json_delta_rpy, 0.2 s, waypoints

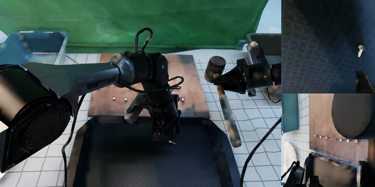R 415 -204 124, 30 78 -55, -1 -57 -82, 19. L 290 -56 55, -16 -34 -93, 89 -45 2, 15. Camera 0 47 531, 67 -3 -74, -1 -100 3

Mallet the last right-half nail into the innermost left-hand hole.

{"right": {"position": {"x": -0.1, "y": 0.1, "z": 0.4}, "grip": 0.00}, "left": {"position": {"x": -0.7, "y": -1.0, "z": -3.9}, "rotation": {"roll": -0.2, "pitch": -0.1, "yaw": 0.0}}}
